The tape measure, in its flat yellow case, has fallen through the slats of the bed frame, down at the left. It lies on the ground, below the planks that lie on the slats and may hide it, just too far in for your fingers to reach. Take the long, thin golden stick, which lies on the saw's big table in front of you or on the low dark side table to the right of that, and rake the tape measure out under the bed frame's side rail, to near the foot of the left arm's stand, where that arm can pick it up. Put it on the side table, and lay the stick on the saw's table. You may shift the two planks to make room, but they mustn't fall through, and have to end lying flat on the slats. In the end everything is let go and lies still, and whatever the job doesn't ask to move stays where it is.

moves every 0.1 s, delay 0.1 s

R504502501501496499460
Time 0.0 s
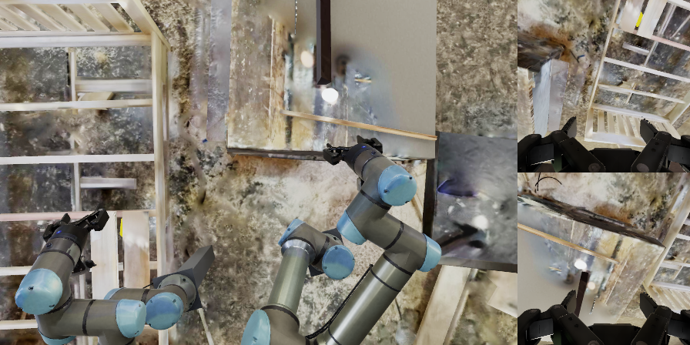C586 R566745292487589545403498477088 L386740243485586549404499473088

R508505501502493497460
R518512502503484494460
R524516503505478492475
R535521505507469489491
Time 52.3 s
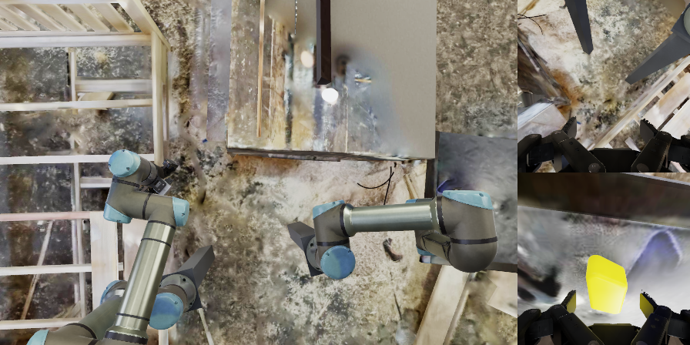C586 R734873242565576501499499600088 L426808264514598487436499424087

R481437500
R484436501
R488449501
R492463501
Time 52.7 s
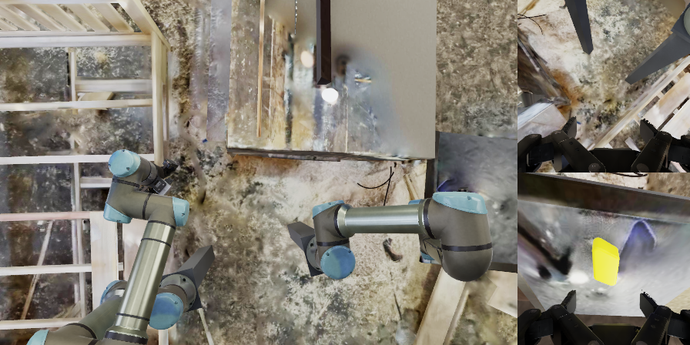C586 R728852242565576501499499600088 L426808264514598487436499424087

R496484500
R498492500
hold
hold
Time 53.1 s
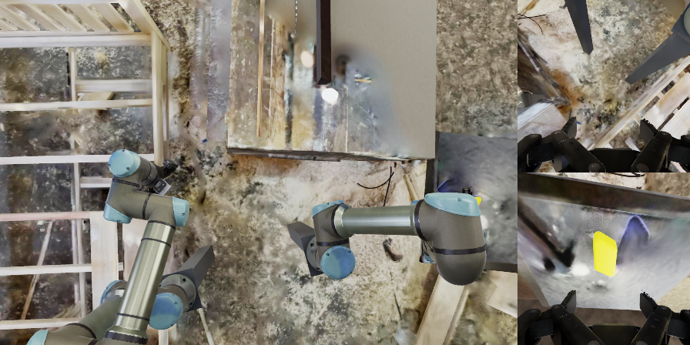C586 R727845242565576501499499600088 L426808264514598487436499424087

hold
hold
hold
hold
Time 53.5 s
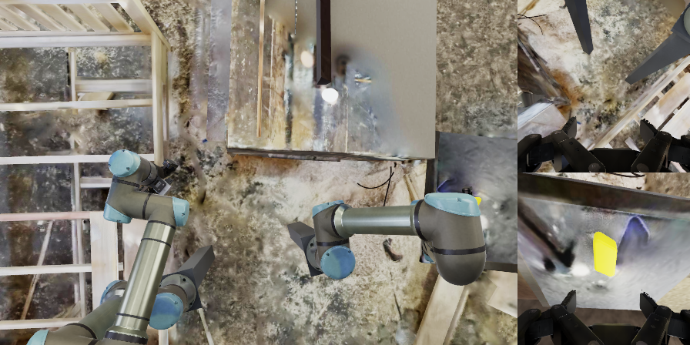C586 R726845242565576501499499600088 L426808264514598487436499424087

hold
hold
hold
hold
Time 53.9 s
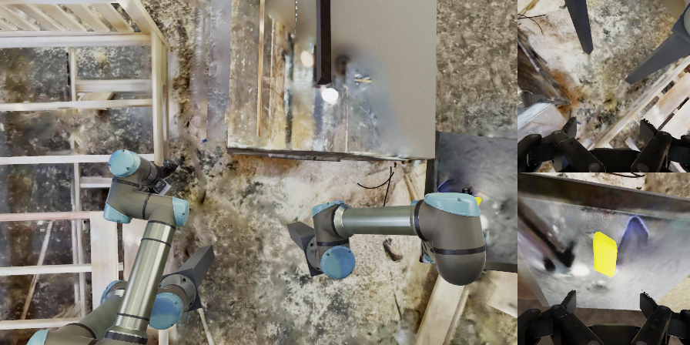C586 R726845242565576501499499600088 L426808264514598487436499424087

hold
hold
hold
hold
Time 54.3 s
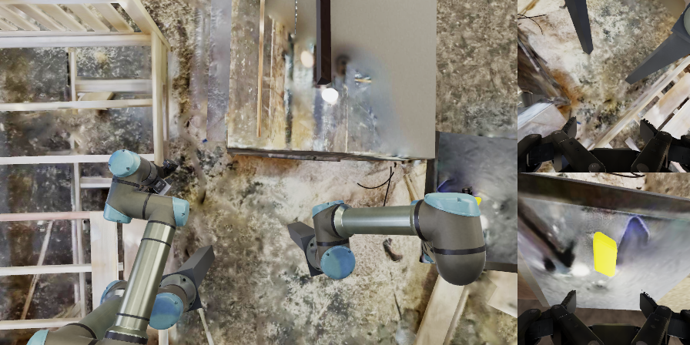C586 R726845242565576501499499600088 L426808264514598487436499424087

done
